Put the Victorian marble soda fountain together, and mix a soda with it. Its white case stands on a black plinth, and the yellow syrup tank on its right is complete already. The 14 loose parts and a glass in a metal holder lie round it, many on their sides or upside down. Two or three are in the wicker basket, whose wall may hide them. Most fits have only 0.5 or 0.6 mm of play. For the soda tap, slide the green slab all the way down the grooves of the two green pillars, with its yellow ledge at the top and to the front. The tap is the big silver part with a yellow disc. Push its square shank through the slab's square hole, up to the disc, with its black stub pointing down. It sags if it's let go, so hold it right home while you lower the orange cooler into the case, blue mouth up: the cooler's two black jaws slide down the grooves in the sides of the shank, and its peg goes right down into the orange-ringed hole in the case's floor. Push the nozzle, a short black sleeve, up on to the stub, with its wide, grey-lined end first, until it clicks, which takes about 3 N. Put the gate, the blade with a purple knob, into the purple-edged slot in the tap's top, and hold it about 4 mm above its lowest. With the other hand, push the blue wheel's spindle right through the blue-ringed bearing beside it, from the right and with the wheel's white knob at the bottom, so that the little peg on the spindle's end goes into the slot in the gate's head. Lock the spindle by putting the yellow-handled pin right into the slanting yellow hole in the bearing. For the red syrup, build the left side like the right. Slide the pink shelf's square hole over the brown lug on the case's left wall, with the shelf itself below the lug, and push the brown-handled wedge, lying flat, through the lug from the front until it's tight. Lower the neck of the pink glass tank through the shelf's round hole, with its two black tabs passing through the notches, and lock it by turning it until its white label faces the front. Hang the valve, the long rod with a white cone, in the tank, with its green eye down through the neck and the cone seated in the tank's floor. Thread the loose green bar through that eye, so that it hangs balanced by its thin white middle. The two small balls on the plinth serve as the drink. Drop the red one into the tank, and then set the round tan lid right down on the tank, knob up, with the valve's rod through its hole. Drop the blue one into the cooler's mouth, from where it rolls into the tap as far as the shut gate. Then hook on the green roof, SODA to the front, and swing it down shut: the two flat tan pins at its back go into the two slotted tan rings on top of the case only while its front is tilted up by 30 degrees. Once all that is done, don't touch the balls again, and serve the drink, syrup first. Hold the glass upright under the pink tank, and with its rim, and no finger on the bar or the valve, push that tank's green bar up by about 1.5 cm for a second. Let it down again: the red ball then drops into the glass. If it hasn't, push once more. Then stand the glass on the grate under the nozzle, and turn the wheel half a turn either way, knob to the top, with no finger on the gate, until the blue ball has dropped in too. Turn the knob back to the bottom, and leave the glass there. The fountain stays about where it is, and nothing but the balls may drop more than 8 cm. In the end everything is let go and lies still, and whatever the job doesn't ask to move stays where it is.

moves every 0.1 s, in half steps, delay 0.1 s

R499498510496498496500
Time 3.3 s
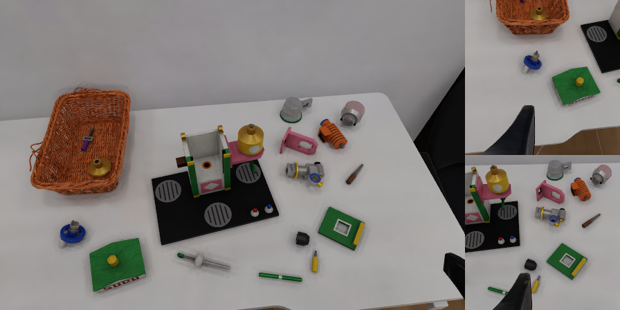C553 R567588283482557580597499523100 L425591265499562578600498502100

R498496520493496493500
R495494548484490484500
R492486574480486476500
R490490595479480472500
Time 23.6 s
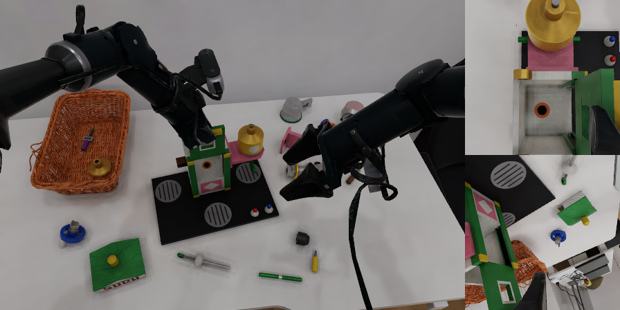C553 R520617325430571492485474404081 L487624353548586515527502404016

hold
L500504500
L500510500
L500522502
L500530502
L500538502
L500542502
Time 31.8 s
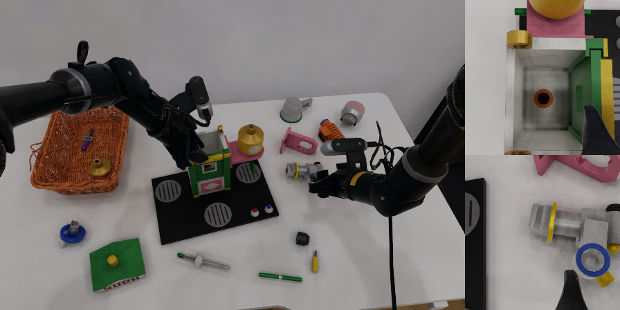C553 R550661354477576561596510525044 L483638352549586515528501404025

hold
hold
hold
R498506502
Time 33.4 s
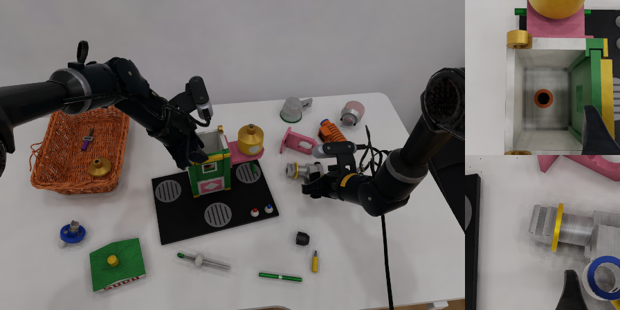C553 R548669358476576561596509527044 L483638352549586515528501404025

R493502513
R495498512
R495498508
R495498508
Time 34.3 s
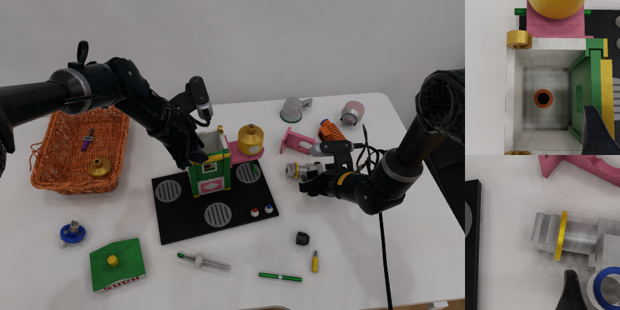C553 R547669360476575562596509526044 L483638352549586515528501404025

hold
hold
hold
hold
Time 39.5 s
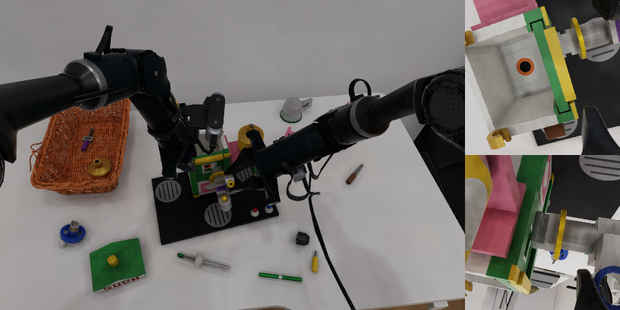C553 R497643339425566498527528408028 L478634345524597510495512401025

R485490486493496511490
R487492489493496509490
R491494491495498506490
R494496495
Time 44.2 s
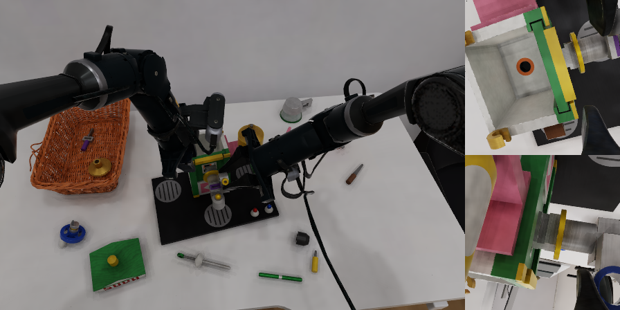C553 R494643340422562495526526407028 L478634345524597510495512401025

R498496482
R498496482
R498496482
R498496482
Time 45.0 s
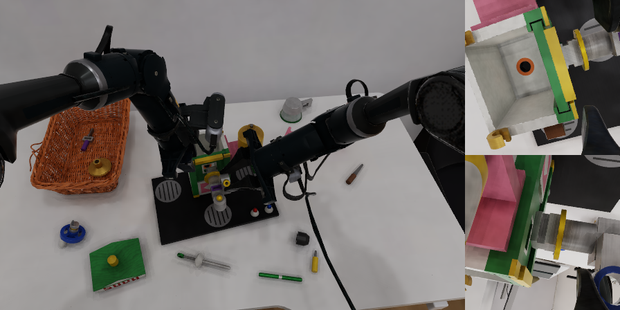C553 R495642339422562496527527407028 L478634345524597510495512401025

R497498494
R496498496
R498498498
hold
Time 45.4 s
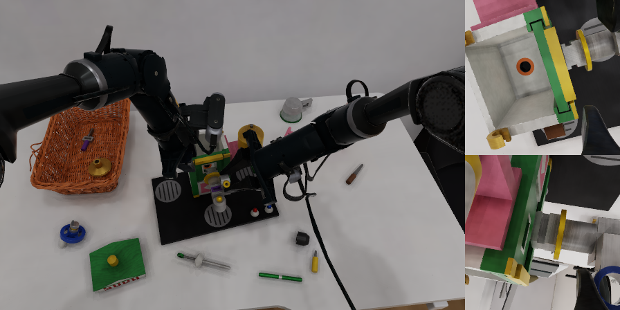C553 R495642339422562495527527407028 L478634345524597510495512401025

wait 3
R502500504
R501498510
R501498510
R501500508
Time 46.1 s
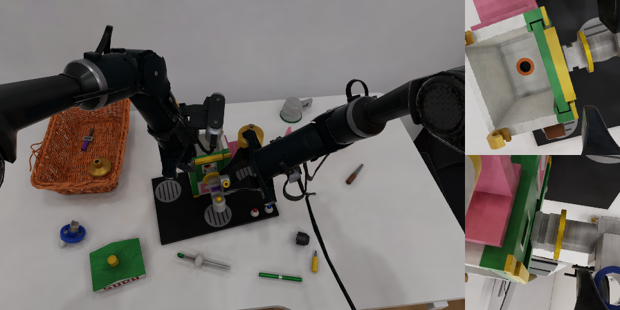C553 R495642339421562494528527408028 L478634345524597510495512401025

R503502506
R504504504
R504504504
R502504504
R502504504
R502504504
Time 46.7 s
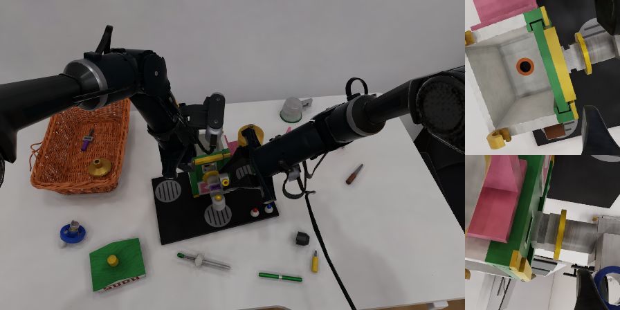C553 R494641339421562494528527408028 L478634345524597510495512401025

R502504502
R502504500
hold
hold
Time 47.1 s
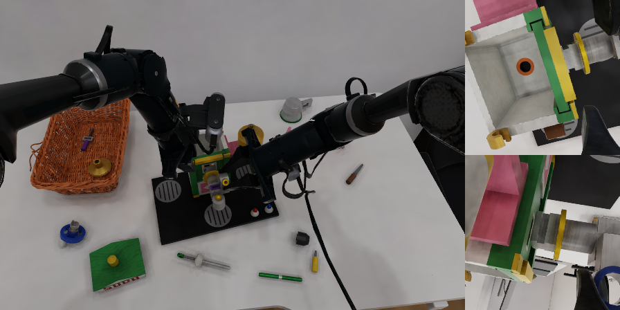C553 R494642339421562494528527408028 L478634345524597510495512401025

hold
R500502504
R499504508
R497502506500498500490
R496498502
R498496500
R502494502
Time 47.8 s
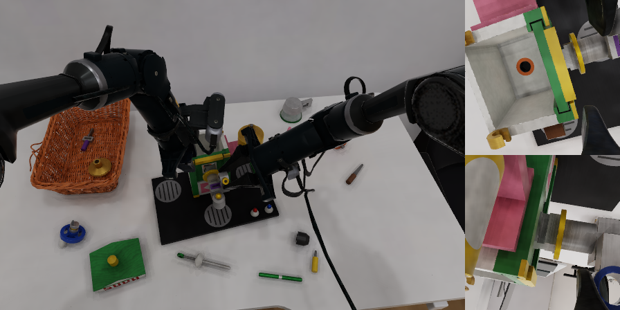C553 R494642340422562494528527408028 L478634345524597510495512401025

R504496502
R506498503
R502500502
R500502502
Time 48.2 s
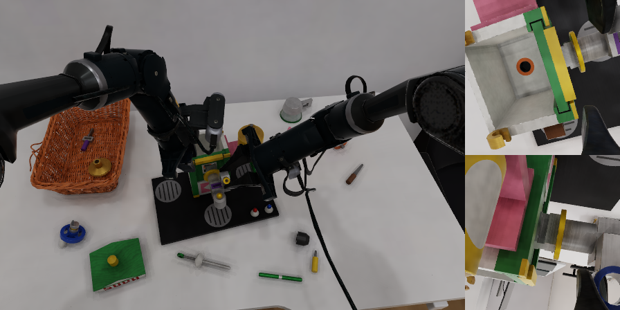C553 R495642340422562493529527408028 L478634345524597510495512401025

R496502502
R492502499
R492498499
R492494501
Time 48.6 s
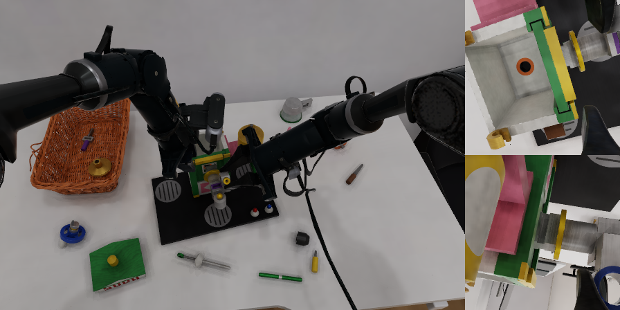C553 R495642340422562493529526408028 L478634345524597510495512401025

R496494504
R499492506
R501494506
R503496506
R499498506
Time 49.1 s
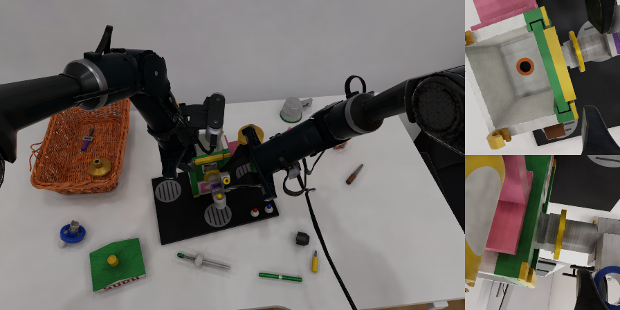C553 R495642340422562493529526408028 L478634345524597510495512401025

R498500504
R494500503
R492500503
R493498505
R499496510
R499494510
R497494510
R497494508
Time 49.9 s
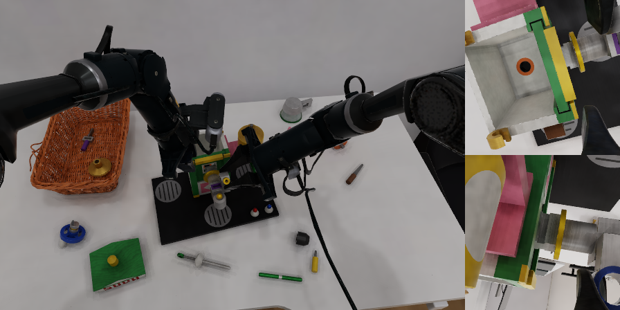C553 R495643340422562492529525408028 L478634345524597510495512401025

R497496508
R497496508
R497496508
R497496508
R497496508
R497496506
R498498502
R498500498
R501500492
R501500488
R501500486
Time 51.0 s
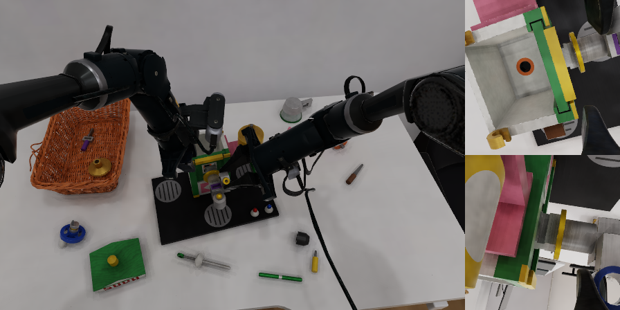C553 R495643340421562493529526408028 L478634345524597510495512401025

R504500484
R504498482
R504500482
R504502482
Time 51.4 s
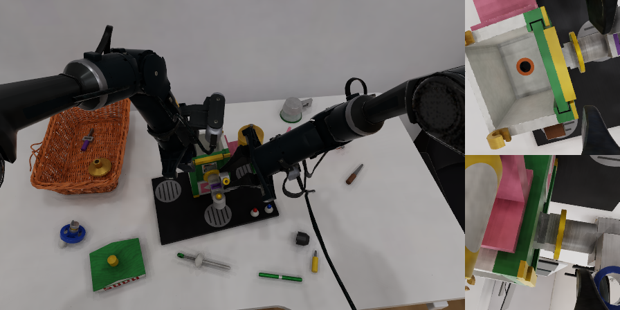C553 R495642340421561495528527408028 L478634345524597510495512401025

R504502484
R502502484
R502502484
R502504484
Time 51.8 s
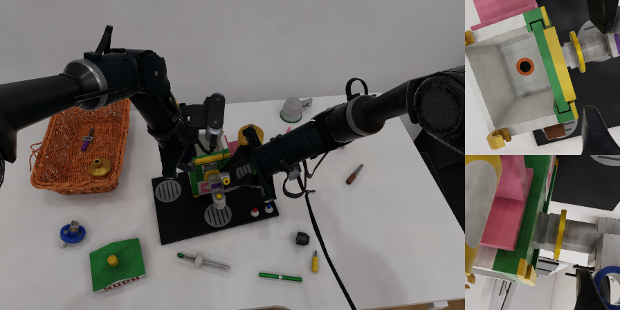C553 R495642340421561495527528408028 L478634345524597510495512401025

R501502486
R501502490
R500500496
hold
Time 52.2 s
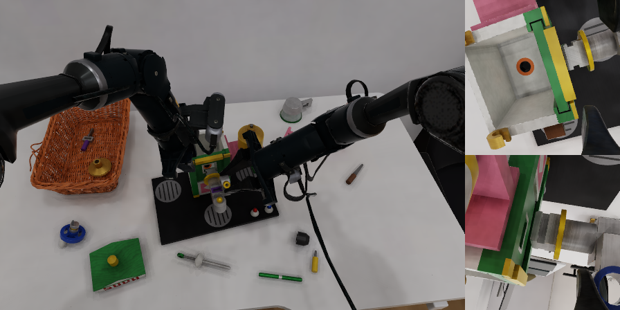C553 R495642338422562494528526408028 L478634345524597510495512401025

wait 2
R499498506
R499494510
R499494512
R499496510
R501498506
R502498504
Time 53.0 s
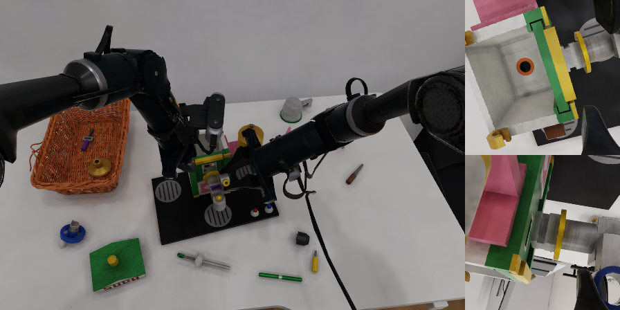C553 R495642339422562494528527408028 L478634345524597510495512401025

R502498504
hold
hold
hold
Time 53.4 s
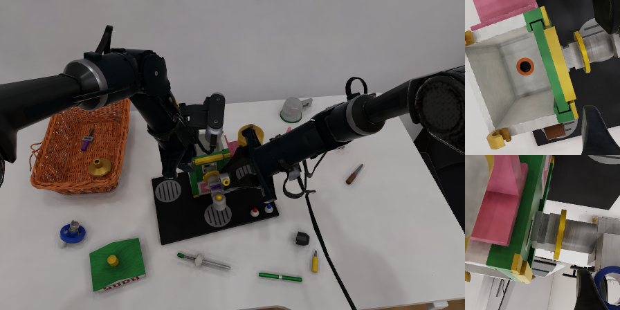C553 R495642339422562494529527408028 L478634345524597510495512401025

hold
hold
hold
R498500502
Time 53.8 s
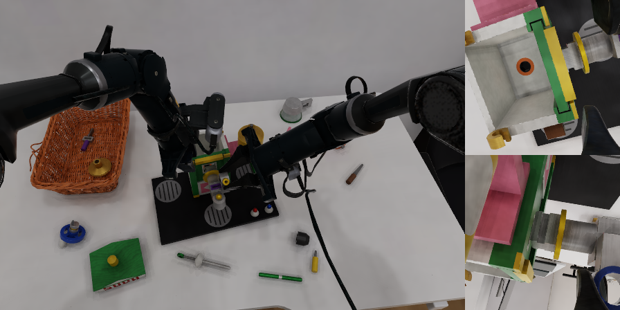C553 R495642339422562494529527408028 L478634345524597510495512401025

R497500506498502500490
R499500506
R502504504
R504506502
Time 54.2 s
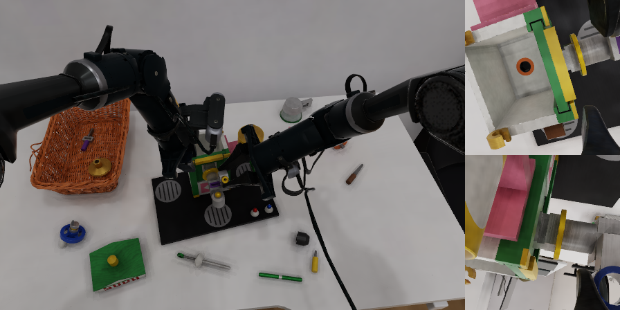C553 R494641340421562494528527408028 L478634345524597510495512401025

R504508502
R500510500
R496510500
R494506499
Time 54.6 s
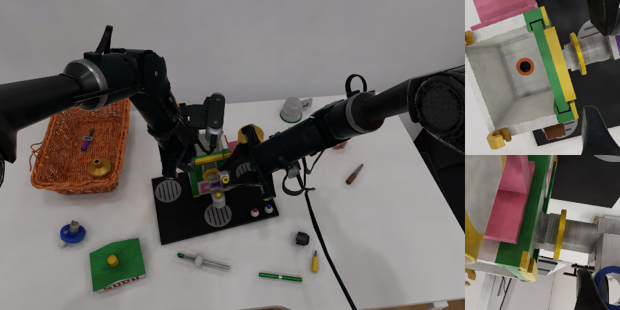C553 R494641340422562494528526408028 L478634345524597510495512401025

R494504499
R498502504
R500500504
R501500506
R503502506
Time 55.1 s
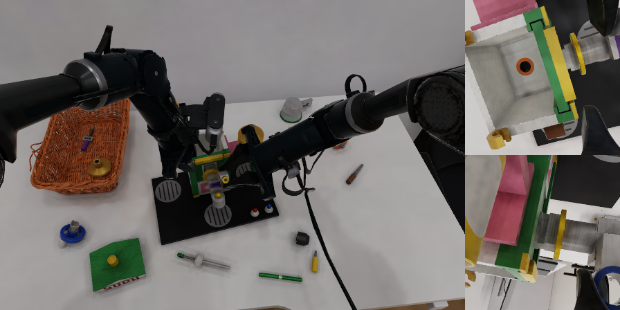C553 R494641340422562494528526408028 L478634345524597510495512401025

R503504506
R502506504
R498506504
R494508501
R494506501
R492504503
R495500506
R499498508
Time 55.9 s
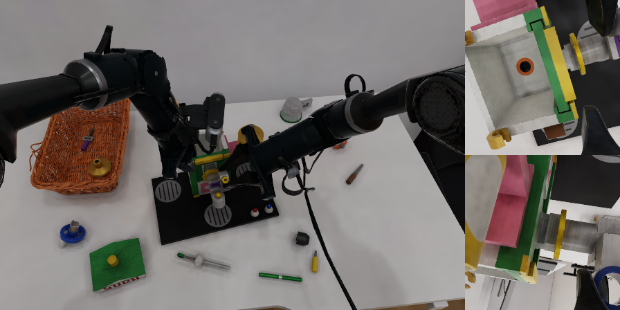C553 R494642340422562493528526408028 L478634345524597510495512401025

R501500508
R501502510
R499502508
R499502508
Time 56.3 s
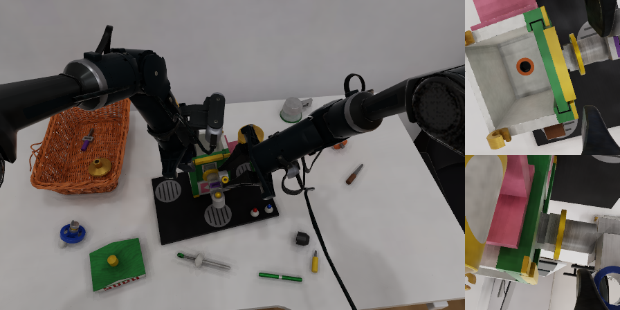C553 R494642341422562493528525407028 L478634345524597510495512401025

R499502506
R500500504
R500500504
R500500504
R500502504
R500500504
R500500504
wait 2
R499500506
R497502510
R497502514
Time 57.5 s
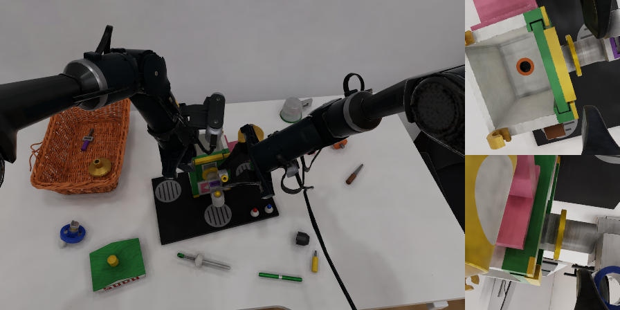C553 R494642341422562493528526408028 L478634345524597510495512401025

R496502516
R497502514
R497502510
R497502508
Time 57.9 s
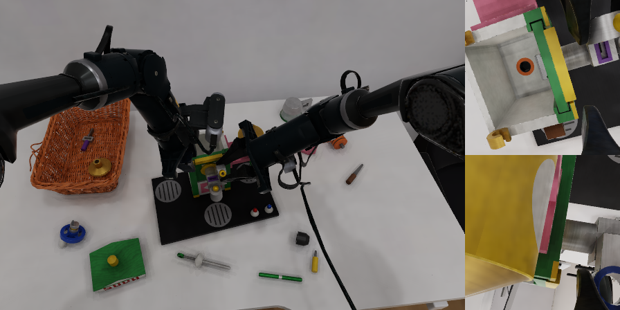C553 R493642344421562495527527408028 L478634345524597510495512401025

hold
hold
hold
hold
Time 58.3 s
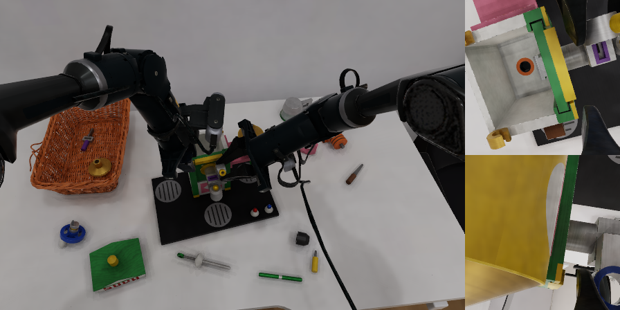C553 R493642345422562493528526408028 L478634345524597510495512401025

R500500500
R502500498
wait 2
R502500500500500500514
R502500498500500500510
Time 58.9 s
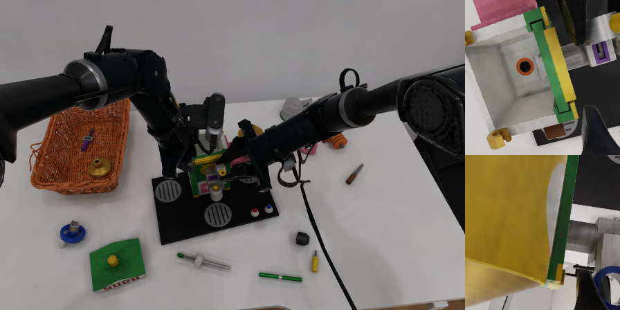C553 R493642345422562493528526408029 L478634345524597510495512401025

R502500498500500500507
R502502496
R502502496
R502502496
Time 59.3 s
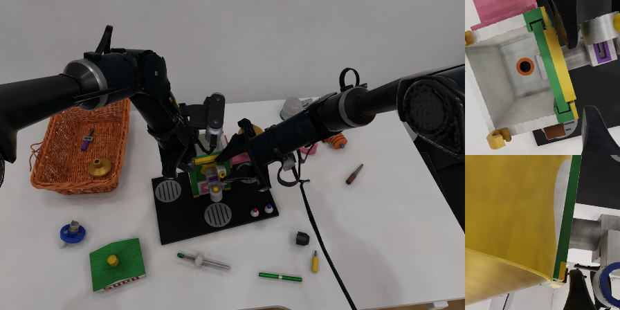C553 R493642345421562494528526408037 L478634345524597510495512401025

R516492500
R528482501
R538474502
R540470498
R528478497
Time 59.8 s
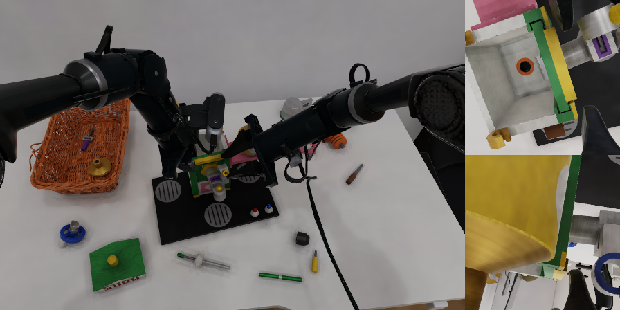C553 R497639347421561495527527408037 L478634345524597510495512401025

R515492491
R505502486
R502506484
R502504484
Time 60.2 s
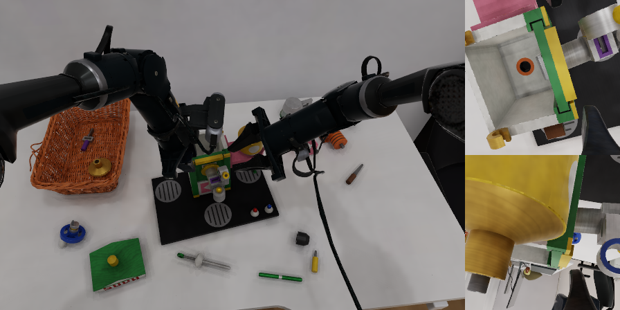C553 R499636348421561496526528408037 L478634345524597510495512401025

R501504486
R501504488
R501502492
R500500496
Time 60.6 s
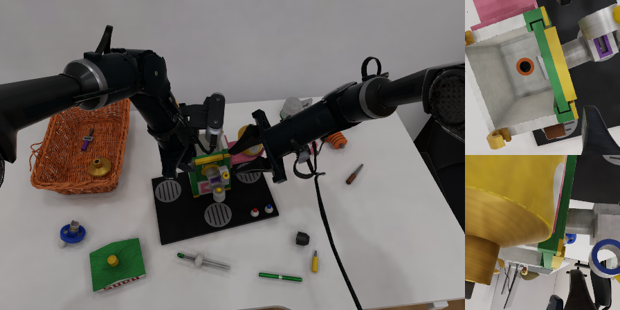C553 R499637346421561494528527408037 L478634345524597510495512401025

hold
hold
hold
R514508501507496493500
R528514501514492485500
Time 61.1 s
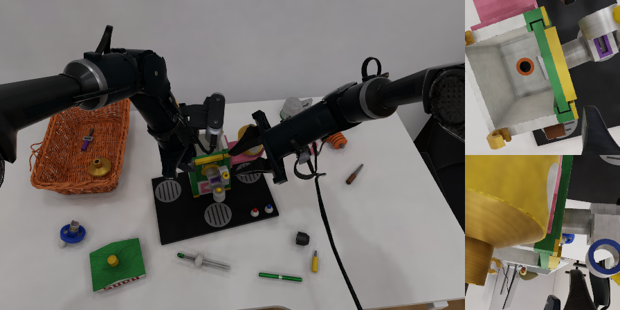C553 R500637346422562493528526408037 L478634345524597510495512401025

R562528506527478471500
R593538516541468456500
R613540534553458449507
R620534547558454448507
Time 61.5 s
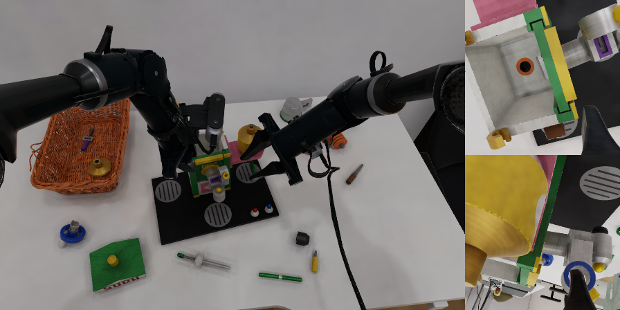C553 R509640345433574492545532417038 L478634345524597510495512401025

R618526562559448450508
R615520578559444452505
R613516594559442454506
R612516602557440454500
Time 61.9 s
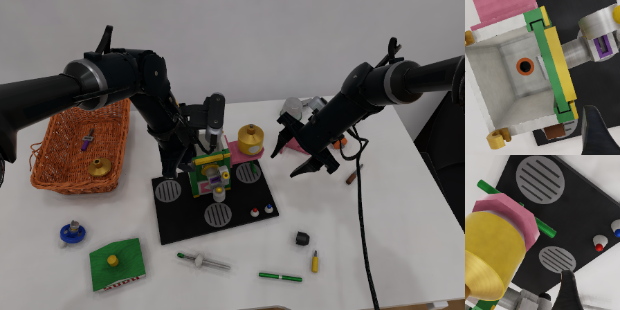C553 R527645353455590499575537446048 L478634345524597510495512401025

R614528608553436453505
R613540610549434451500
R615552610543432450500
R615558610539430450500
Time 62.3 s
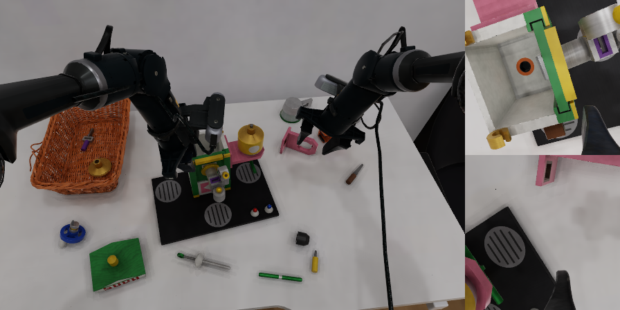C553 R545649368476596512595526486054 L478634345524597510495512401025

R616566604535430451500
R613572598531430453500
R589562577522444462500
R566548559517458472500
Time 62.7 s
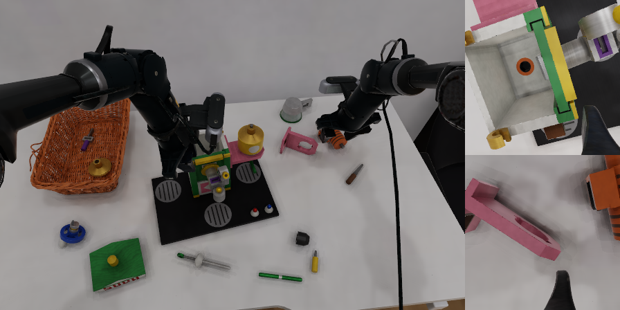C553 R563660383493597521597502525054 L478634345524597510495512401025

R534526538512476483500
R515510528511488491500
R506502521508494497500
R504500519508496499500
